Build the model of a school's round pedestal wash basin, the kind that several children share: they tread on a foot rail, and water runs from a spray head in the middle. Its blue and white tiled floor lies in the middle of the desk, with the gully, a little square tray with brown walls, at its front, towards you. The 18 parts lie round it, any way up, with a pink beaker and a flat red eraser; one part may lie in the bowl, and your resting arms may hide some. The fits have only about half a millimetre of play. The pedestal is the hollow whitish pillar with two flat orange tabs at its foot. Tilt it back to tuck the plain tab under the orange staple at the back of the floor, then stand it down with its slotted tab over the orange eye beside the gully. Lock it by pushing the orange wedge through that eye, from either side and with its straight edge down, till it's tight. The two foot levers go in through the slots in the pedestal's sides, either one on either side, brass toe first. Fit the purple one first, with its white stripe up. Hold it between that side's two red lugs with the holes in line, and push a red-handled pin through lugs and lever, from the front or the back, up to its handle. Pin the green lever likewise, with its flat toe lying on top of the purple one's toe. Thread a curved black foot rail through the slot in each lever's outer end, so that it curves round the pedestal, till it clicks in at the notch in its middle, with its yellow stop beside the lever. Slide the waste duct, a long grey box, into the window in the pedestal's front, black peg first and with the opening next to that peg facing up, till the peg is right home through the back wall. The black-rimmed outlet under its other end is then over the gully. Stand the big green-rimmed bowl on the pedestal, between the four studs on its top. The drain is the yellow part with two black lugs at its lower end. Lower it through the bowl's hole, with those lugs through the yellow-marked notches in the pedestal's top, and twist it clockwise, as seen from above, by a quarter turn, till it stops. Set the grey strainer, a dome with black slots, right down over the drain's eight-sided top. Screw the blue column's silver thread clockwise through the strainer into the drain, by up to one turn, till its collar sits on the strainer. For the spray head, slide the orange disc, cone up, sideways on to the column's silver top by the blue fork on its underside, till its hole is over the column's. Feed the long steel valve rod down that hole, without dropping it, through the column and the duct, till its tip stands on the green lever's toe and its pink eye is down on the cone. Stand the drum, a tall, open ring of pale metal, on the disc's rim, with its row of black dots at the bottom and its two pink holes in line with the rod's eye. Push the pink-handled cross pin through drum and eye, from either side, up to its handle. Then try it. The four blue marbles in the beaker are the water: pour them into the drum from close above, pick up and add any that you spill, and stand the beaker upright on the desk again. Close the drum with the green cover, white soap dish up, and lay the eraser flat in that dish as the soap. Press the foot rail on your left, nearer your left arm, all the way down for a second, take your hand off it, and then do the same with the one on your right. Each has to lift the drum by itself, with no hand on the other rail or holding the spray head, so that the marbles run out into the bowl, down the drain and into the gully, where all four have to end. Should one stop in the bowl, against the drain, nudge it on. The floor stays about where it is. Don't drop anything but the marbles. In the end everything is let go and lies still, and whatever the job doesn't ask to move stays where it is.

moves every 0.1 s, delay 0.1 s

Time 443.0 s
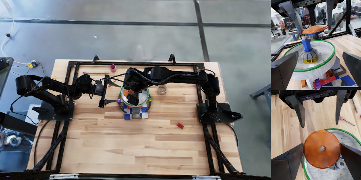C565 R492705341448585506516504599062 L480712341599506487486520403079

R499502502503500498490
R500502501
R501503502
R501504503
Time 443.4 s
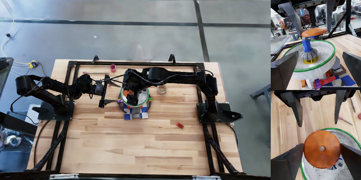C565 R493707341449586508517501599062 L480712341599506487486520403079

R502503503501500499490
R502502502
R501502502
R502504501
